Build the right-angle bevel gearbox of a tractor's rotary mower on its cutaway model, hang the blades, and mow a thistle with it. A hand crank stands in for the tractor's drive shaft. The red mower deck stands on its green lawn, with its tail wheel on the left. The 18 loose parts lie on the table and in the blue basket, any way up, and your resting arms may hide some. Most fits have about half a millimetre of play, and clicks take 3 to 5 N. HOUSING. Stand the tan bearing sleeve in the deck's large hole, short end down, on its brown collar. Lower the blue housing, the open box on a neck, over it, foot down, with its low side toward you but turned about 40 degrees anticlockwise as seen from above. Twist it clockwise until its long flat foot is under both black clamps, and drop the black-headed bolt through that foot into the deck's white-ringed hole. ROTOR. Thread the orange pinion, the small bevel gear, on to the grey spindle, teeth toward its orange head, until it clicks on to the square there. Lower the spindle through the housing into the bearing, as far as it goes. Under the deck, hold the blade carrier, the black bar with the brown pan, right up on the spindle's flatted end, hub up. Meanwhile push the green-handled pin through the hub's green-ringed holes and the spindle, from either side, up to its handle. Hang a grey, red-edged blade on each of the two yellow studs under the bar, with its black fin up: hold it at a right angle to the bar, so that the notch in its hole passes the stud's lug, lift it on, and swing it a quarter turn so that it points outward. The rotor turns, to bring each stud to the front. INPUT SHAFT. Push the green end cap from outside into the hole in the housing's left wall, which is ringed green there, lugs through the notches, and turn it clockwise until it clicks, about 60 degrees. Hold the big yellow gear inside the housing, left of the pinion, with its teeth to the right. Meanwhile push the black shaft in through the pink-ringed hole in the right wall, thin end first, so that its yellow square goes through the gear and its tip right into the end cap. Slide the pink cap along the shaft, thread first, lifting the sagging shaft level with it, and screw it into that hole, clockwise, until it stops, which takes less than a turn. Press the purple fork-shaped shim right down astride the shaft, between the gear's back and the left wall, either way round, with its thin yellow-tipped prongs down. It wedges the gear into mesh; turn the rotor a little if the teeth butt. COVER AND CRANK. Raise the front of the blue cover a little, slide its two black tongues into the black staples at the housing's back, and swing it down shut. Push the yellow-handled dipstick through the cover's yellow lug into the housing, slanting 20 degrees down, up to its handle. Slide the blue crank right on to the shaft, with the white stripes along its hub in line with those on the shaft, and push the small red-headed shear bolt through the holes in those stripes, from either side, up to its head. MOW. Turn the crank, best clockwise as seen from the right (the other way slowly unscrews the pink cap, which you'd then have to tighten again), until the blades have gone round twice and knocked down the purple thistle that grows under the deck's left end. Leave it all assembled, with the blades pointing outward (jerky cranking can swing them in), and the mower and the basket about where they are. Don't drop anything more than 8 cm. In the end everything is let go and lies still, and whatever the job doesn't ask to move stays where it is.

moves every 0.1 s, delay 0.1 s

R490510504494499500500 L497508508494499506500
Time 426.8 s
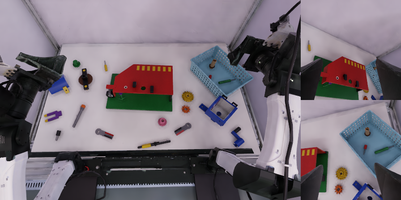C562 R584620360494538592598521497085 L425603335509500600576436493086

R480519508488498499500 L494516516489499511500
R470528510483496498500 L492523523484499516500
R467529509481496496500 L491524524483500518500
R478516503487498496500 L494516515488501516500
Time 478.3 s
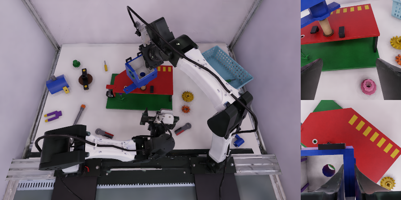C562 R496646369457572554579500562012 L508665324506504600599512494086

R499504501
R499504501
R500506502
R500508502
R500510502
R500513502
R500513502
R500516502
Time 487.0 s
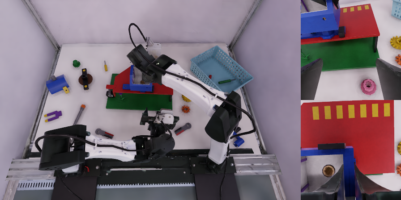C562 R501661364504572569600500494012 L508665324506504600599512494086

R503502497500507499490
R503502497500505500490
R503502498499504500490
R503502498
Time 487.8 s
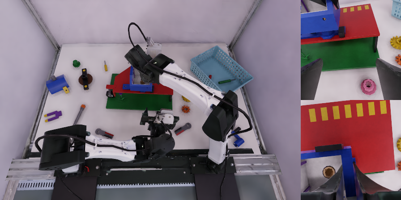C562 R502661364508572569599500488013 L508665324506504600599512494086

R502502498
R502502498
R502502498499500499514
R502502498499500499512
R502502499499499499511
R500500499499495498500
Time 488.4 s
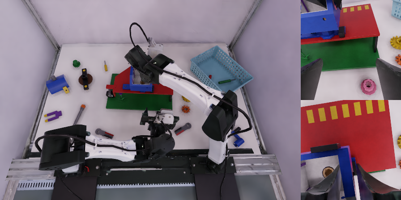C562 R502662363510572568599502483025 L508665324506504600599512494086

R500498500500494497500
R500498500500494497500
R499493498500494498500
R497489497500495499500
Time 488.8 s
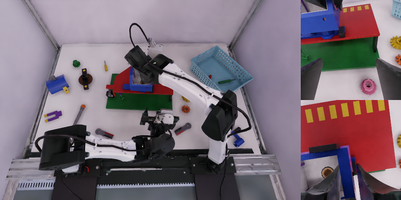C562 R502662363510572568599500485025 L508665324506504600599512494086

R496484495501496500500
R496480493
R496481494
R499484496
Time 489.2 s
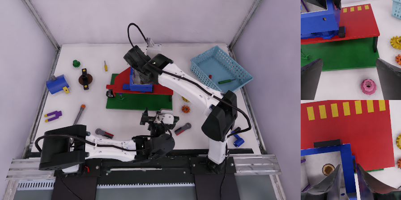C562 R501661362509572569599499487025 L508665324506504600599512494086

R501487498
R501488499
R500488500
R500487500
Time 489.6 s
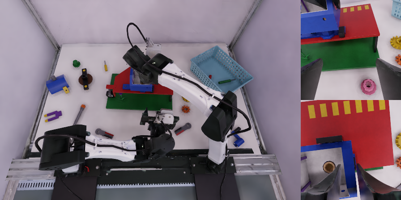C562 R501660362510572568599499488025 L508665324506504600599512494086

R500489500
R501492499
R501495499
R501495499
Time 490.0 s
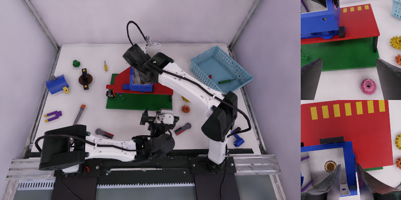C562 R501659362509572569599499488025 L508665324506504600599512494086

R500495499
R500496500
R500497500
hold
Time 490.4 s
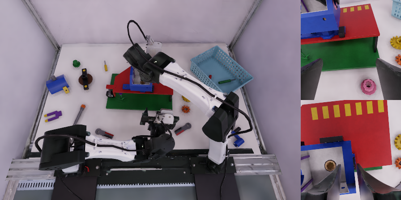C562 R501657362508572569599500489025 L508665324506504600599512494086

hold
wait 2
R500487495
R501473489501498500500
R501473489
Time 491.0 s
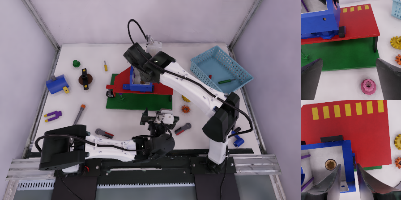C562 R501654361507571570599501489025 L508665324506504600599512494086

R503474481503494502500
R506474476505490503500
R506480479504491503500
R509476485508490508500
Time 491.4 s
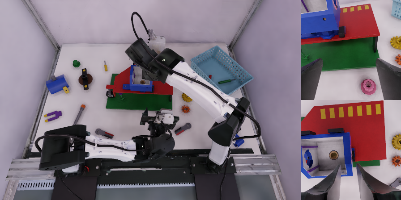C562 R504643355499568573600505496025 L508665324506504600599512494086

R510478494510491512500
R509495507508491515500 L505487506499501501500
R504500521508491520500 L511475512498501502500
R496505526506493517500 L512474511498502502500
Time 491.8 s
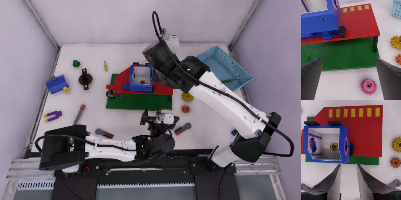C562 R510636352485561578598519504025 L508664324506504600599515494086

R490512529505492515500 L510463513496502502460
R487515530505491515500 L504461512495502505460
R490517531505490516500 L503453513494502506465
R499512532507491517500 L496448511493502506492
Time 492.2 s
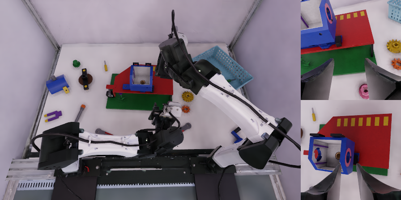C562 R510640359474557578594532509025 L513654327508508599598517491045

R501505531510490518500 L488451509492502508495
R500502527511489518500 L482457508492501510500
R503499524514488517500 L472462509491500512500
R506498522516487515500 L465466510490499513500
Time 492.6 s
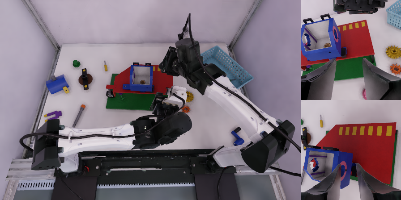C562 R515643367462548579588545515025 L512639330508514599597521489041

R508498519516487513500 L461471510490498513500
R511496514518487512500 L455478513489497513500
R512494511520486510500 L451485515488496514500
R513495506520486509500 L449491516488496514500
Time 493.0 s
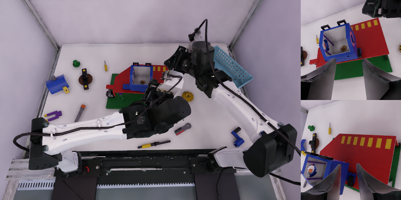C562 R521644372452534581581552526025 L502632334503524597594532489041

R515493502521486507500 L448496517487495514500
R516493498522486506500 L448500516487495513500
R516494494522487504500 L451500515487495512500
R517494489523487503500 L451503515487495511500
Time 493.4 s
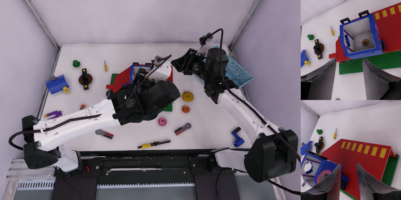C562 R529644372444519581575552540025 L488633340492536593589544490041

R517494486523486501500 L452504514486495511500
R517495483522487500500 L454505512487496510500
R516496480522487498500 L454507511486495510500
R515499476522487496500 L455509510486496510500
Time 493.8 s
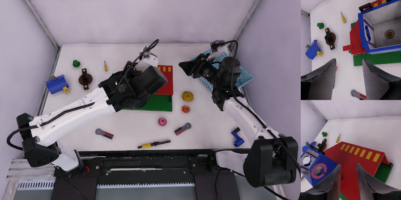C562 R536642369437504578571546554025 L475637345482547586585552489041

R515501474521487495500 L456509509486496509500
R515503471521488494500 L456511509486495509500
R514504469520488492500 L456514507485495508500
R512507468519489492500 L456516506485496508500
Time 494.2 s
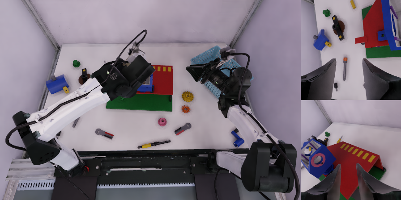C562 R543642362432493573567533567025 L462641349472557578581557488041

R510508467518489490500 L456521504484496508500
R509512467516490490500 L456525503483496508500
R508515467515490489500 L456526501482496508500
R506516471512491490500 L456525499482496506500
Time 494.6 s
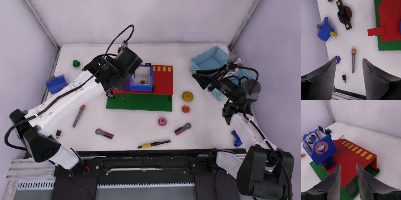C562 R548641354426487566564515575025 L449647351463565566578560484041

R503517474510492491500 L457527498482496506500
R502518477508493492500 L457530497481496505500
R500517483505495494500 L458531495480496504500
R500515489502496496500 L458531493480496503500
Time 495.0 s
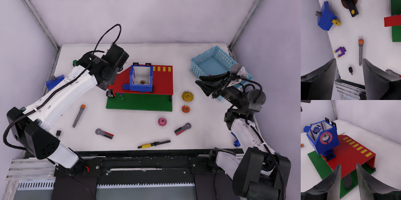C562 R550643348421485560561502580025 L436654352457573553578560480041

R499513494499498498500 L459533492480496503500
R499514496 L471527493484498502500
R500515498497500500500 L472527491483498501500
R501517499495500501500 L471528489483498500500
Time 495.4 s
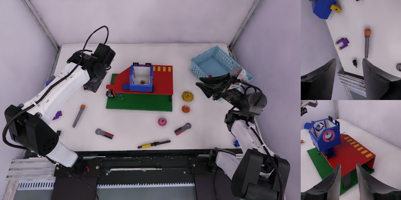C562 R549642346420485558559497581025 L426661350454579540578557476041

R501517500495500502500 L464532486481496499500
R501512501496500501500 L471527488484497500500
R501505501 L473526487484498498500
L473527484484498496500
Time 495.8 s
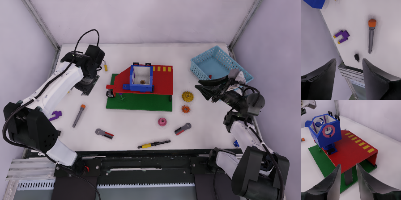C562 R549646346420487559559502581025 L416667348453584527580553473041

L467531480482496495500
L463533477481495494500
L466532476482495493500
L471531475482496492500
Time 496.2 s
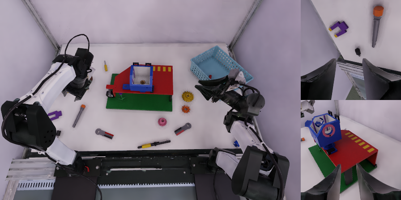C562 R549646346420487559559502581025 L406675341457590510585544471041

L473531473483496490500
L474531471483496488500
L476530470484496488500
L478529468485495487500
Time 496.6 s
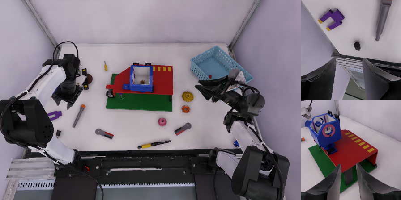C562 R549646346420487559559502581025 L396683333465593494591532472041

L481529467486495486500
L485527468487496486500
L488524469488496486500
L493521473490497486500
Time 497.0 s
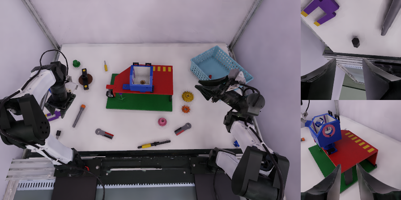C562 R549646346420487559559502581025 L390689325476595482595520476041

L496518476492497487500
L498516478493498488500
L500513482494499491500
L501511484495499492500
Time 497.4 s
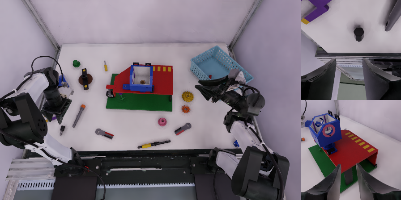C562 R549646346420487559559502581025 L387693319485596477597510480041

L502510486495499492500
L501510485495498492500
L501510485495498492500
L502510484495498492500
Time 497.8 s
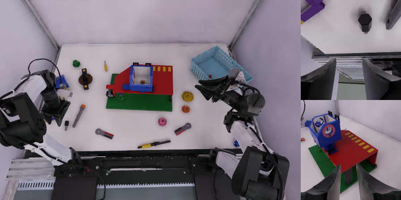C562 R549646346420487559559501581025 L386695317489596476598506481041

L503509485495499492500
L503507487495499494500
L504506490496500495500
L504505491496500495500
